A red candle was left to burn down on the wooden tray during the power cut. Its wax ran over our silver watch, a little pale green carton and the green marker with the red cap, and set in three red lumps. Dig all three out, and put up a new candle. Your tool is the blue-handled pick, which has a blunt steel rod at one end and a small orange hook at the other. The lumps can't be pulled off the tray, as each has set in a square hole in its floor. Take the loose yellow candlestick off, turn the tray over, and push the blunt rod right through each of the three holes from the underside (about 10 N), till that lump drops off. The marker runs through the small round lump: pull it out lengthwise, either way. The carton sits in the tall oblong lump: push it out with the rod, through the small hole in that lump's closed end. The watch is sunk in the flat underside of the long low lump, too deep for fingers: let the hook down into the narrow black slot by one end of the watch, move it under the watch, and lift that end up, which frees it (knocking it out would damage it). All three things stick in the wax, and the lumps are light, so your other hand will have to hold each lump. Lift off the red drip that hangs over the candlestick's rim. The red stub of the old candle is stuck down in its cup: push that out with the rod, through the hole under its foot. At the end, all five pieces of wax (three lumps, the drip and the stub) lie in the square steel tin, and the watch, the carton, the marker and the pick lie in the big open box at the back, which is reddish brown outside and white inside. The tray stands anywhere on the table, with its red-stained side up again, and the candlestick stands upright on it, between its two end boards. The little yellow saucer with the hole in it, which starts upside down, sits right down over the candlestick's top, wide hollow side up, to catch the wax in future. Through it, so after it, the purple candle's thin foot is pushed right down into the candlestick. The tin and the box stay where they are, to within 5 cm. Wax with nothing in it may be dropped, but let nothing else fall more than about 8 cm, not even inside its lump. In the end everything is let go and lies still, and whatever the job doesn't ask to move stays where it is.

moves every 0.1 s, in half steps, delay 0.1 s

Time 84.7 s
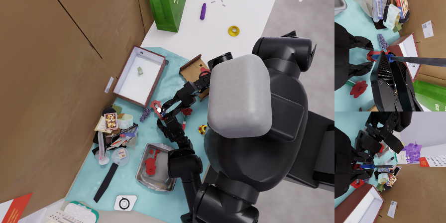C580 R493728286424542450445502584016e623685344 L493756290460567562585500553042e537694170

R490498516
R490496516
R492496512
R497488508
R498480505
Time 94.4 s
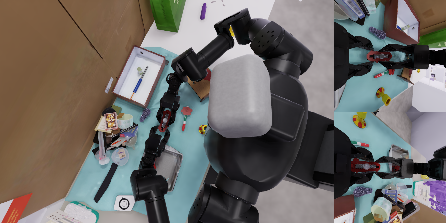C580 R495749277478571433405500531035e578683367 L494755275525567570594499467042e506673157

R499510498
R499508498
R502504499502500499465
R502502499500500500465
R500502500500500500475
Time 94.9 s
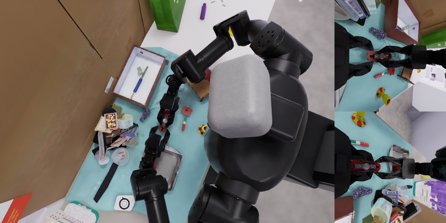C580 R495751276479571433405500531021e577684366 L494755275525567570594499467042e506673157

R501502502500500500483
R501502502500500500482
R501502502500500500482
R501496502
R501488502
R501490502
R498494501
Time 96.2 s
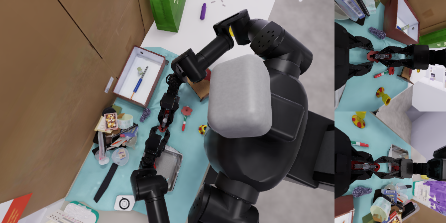C580 R495748277479571433405500531018e577683366 L494755275525567570594499467042e506673157

R484444523504502498490
R467426548509504496490
R441414569513506500490 L498492490
R436416577515506500490 L496486482
R425438587514506498490 L492466458
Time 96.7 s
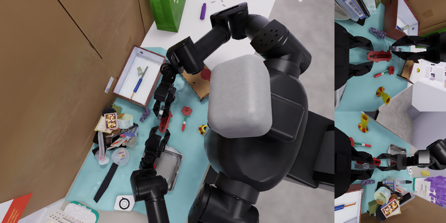C580 R489733287480576439406502534018e571678370 L494754274525567570594499467042e505671155

R416458591514506498490e446472507 L491448436
R411486600516508497490e445476501 L489452417
R408496597516508497490 L494466410
R425522581514506496490 L503486400498498501490
R441538560510504498490 L509500395
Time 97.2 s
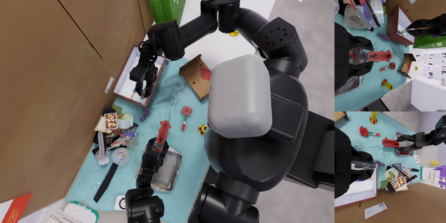C580 R468727310479584451408500539018e558670372 L492743258524565572595500468042e502650146

R469562534505504496490 L511514385493496499490
R481572517 L513516384493494499490
R495586502 L515516383495496498490
R501594497 L516518381495496498490
R504590494 L514520390496494500490e485468511
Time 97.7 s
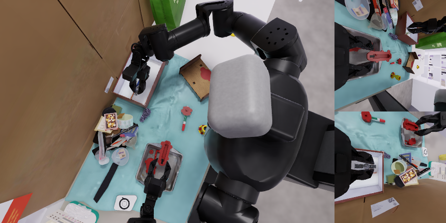C580 R460743317479586454409499541018e554673368 L494743232521566572596501471042e497629145

R503584497e500536467 L513520399495496498490e490486507
R502564499e500530471 L510528434
R505548496 L503536468
R502524499 L503526492
R502512499 L499516498
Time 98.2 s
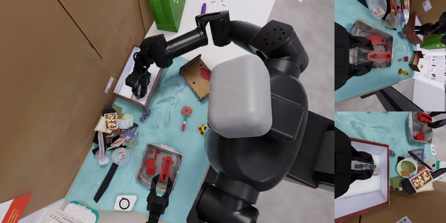C580 R460759316479586454409500541018e553679363 L496749216520567571596499473042e497628145

R502506499502500499515 L497508499500498500523
R502504499502500499515 L499502498500498500523
R502502499500500500513 L499502498500500500520
R499500498500500500506 L501502497500500500509
hold
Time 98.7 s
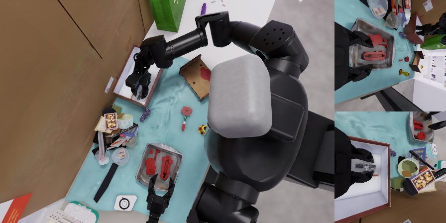C580 R460760316480587454409500541031e553679362 L496751216520567571597499474062e498630145

hold
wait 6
R502482504
R504462505
R503424507
R504396509
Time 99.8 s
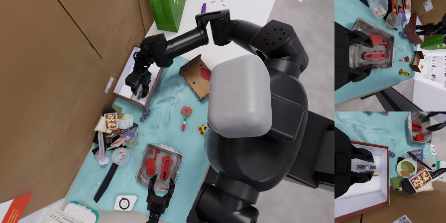C580 R461755316480587455409501541032e554678364 L496751216520567572597499474063e498630145

R508388507 L501496502
R517396503499496503500 L501494502
R552426489497492503500 L504462523
R581450481497492503500e564502526 L505430540
R615484467496490500500e588512519 L526444576
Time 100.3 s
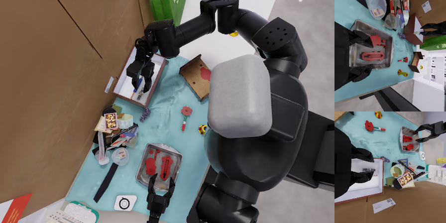C580 R469732316480586453408500539032e560671372 L496746218519567572597499475063e496627146

R630500456494486501500 L545474603500498500500
R637510457494486501500 L561488628
R634512456494486501500 L563498634504498500500
R624528463496488500510 L561506633506496499500
R614542470496490500510 L557512630506496499500
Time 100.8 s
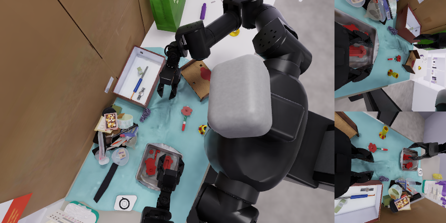C580 R500733307484584448404499528033e583670377 L508744243517569570597499477063e498631146

R602562478497492497525e579486499 L547520617506496499487
R594574484497492497520e567492493 L538522612506494499487
R577572487497494497526 L531526591504496500482
R566566494498496496517 L532522580506498499488
R546546494499496498514 L519518551502498499490e543568527
